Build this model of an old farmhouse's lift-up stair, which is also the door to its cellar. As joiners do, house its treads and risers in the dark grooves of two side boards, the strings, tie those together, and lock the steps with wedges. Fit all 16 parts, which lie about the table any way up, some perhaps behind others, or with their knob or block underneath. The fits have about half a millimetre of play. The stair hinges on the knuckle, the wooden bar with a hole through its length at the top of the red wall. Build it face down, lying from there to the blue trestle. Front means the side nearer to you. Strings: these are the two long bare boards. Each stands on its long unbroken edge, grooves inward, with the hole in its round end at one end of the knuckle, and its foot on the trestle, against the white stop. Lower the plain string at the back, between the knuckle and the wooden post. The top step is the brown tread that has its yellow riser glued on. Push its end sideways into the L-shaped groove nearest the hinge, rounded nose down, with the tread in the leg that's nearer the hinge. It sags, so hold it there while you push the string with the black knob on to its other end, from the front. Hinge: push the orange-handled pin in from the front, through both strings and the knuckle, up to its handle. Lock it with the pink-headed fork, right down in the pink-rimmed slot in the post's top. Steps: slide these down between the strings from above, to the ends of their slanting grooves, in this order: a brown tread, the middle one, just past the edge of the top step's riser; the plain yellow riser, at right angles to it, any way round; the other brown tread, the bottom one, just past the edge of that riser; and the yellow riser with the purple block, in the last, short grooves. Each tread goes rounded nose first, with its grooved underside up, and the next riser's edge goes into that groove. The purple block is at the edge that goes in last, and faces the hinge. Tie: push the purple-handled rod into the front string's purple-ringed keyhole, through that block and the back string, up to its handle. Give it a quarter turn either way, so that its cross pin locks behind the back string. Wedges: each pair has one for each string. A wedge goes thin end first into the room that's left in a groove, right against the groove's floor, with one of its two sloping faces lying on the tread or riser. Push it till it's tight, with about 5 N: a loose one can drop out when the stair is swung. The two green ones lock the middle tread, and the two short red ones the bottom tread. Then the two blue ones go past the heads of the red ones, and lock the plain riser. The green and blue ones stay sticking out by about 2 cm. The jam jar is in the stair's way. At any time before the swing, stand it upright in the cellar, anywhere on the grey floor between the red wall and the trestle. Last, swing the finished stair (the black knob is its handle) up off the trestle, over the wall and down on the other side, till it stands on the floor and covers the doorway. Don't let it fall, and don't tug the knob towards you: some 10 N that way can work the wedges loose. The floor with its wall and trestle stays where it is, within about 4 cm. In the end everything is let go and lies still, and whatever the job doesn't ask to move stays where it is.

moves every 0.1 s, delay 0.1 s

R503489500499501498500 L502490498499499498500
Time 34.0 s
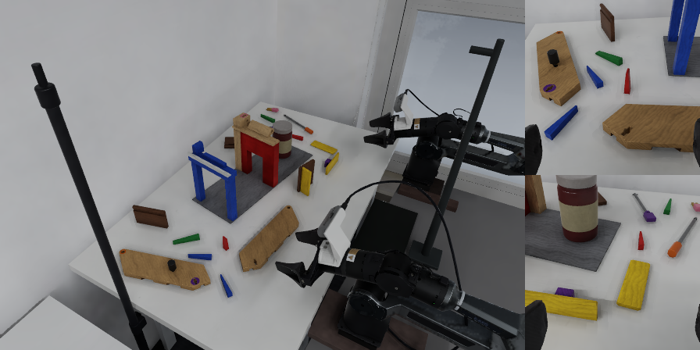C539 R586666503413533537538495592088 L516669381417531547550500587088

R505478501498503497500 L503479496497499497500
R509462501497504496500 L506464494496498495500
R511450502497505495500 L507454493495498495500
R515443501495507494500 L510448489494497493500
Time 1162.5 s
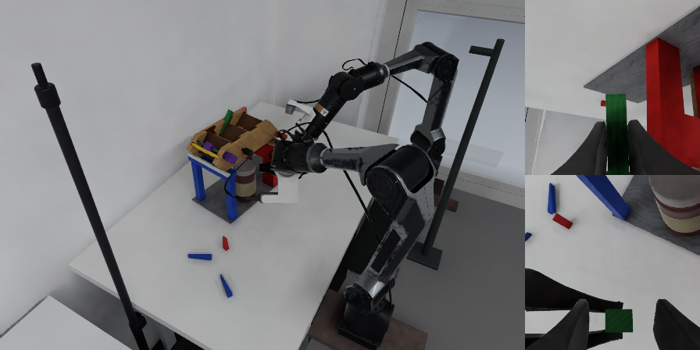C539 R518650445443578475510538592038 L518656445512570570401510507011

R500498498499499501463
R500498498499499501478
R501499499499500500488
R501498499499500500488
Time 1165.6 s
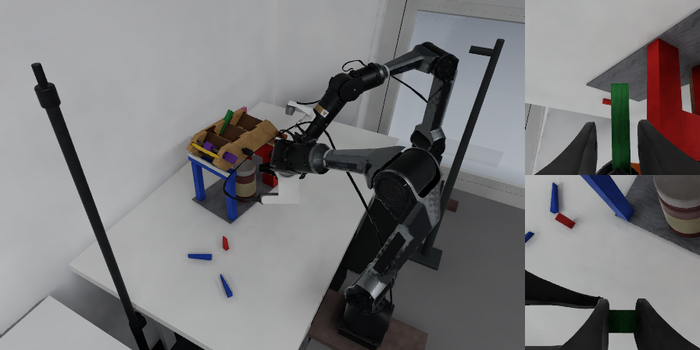C539 R518650445443578474510538592014 L518652441512570570401511507023

R500497500 L496482483
R500497500 L497488488
R500497500 L498493494
R500497500 L497497498
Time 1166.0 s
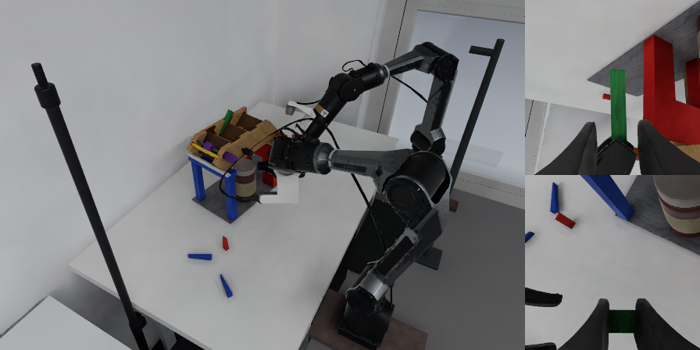C539 R518650445443578474510538592014 L517648437512570570401511507023

R500498500 L497498499
R501497500 L498498500
R501498500 L498498500
R500498500 L498498500
R500498500 L497498500
R500498500 L497498500
R500498500 L497498500
R500498500 L497498500
R500498500 L497498500
R500498500 L498499500
hold
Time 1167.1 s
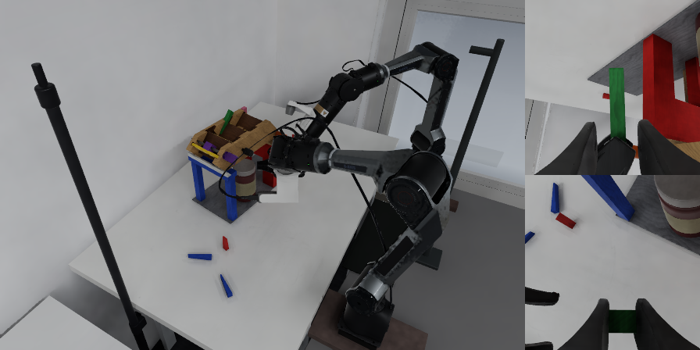C539 R518650444443578473509538592014 L517647437512570570401510507023

hold
R495489504498503502490 L497498500500503506540
R489480508495506505490 L496497500500506510540
R483470512492510507490 L494496500501510515540
R479464518490513509490 L494495501502512517532
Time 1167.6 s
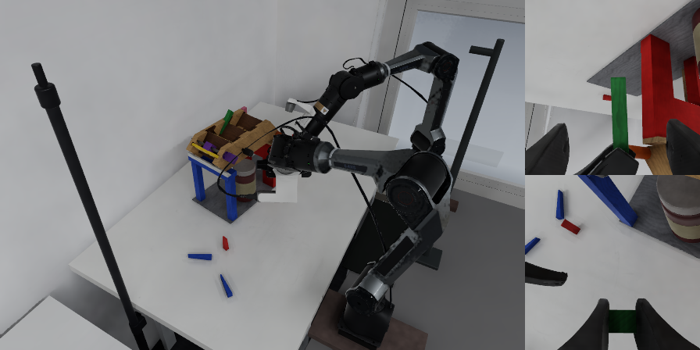C539 R516646445439575473511542590014 L517647436511571569401505511069

R482470516492511508490 L495496502502510514519
R482468517492511509490 L495496502502510514507
R482466518491511510490 L494495502502510515500
R482466518491511509490 L494495502501510515500
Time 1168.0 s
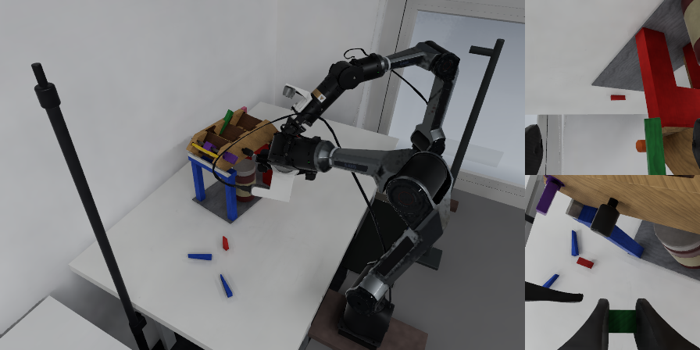C539 R511637449431567474518551584014 L517646437510571569403492523088

R483462521491511511490 L493495502501510516500
R483459522491511511490 L493494502502511517500
R485462521491511511490 L493495503502510516500
R485460523491511511490 L493494503502511517500
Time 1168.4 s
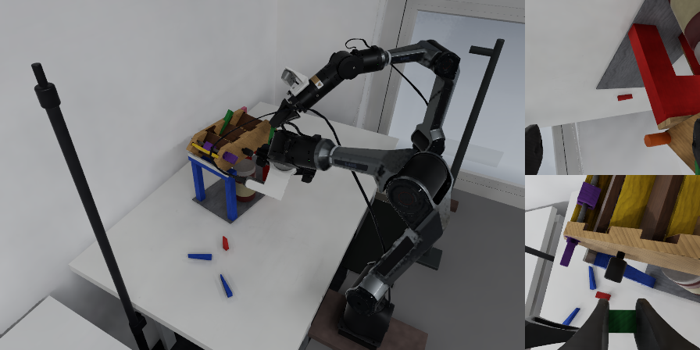C539 R506627455422558476522560577014 L516645437508572569408479533088

R486458525490512512490 L492493503502511518500
R487462524492511511490 L492494503501510517500
R489460526491511512490 L492494503501510517500
R490458528491511512490 L492493503502510518500
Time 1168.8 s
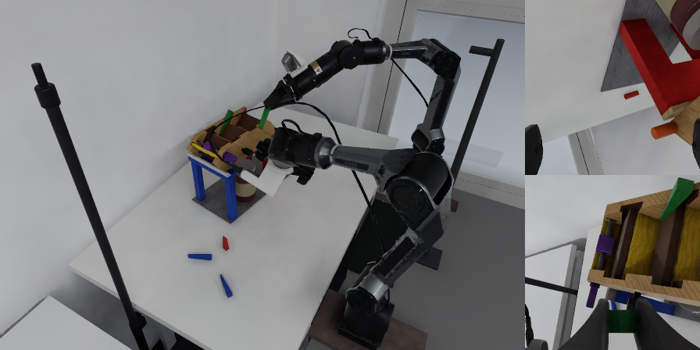C539 R503617461415550480525570567014 L516644437506572569416466543088

R491461526492510511490 L492494503502510517500
R492470528491511509490 L491493504502511519500
R493481531491513506490 L490492504501513521500
R494500526494511501490 L489491504501514523500
